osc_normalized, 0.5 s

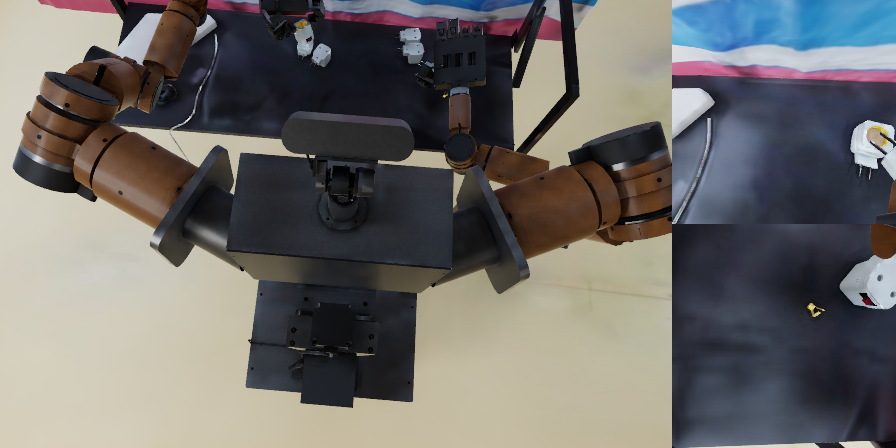R 518 -241 107, 27 -3 -96, -82 52 -25, 102, tips -95 -61 159, -141 -168 149, -117 -190 147, -37 -90 43, -19 -109 35. L 574 159 159, 14 10 -99, 73 -68 3, 33, tips -96 77 147, -102 122 148, -66 125 145, -36 90 44, -19 110 34. Camera -296 -2 1281, 27 1 -96, 8 -100 1

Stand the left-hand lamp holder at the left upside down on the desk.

[-0.005, 0.062, 0.053, 0.105, 0.013, -0.016, -0.35, 0.000, 0.000, 0.000, 0.000, 0.000, 0.000, 0.000, 0.000, 0.000, 0.000, 0.000, 0.000, 0.000, 0.000, 0.000, -0.041, -0.116, 0.099, -0.081, 0.121, 0.115, 0.58, 0.000, 0.000, 0.000, 0.000, 0.000, 0.000, 0.000, 0.000, 0.000, 0.000, 0.000, 0.000, 0.000, 0.000, 0.000]
